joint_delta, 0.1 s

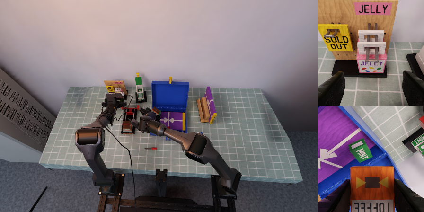R joints 61 129 -108 -43 65 -64, 356 84 131, 64 -11 -76, 51 80 32, 44. L joints 5 105 -48 15 -24 -16, 471 314 118, 86 -1 -51, 0 -100 2, 63. Camera -126 20 1053, 50 3 -86, 2 -100 -2

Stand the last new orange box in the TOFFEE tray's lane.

R518505534424491457495 L453443499489603454501
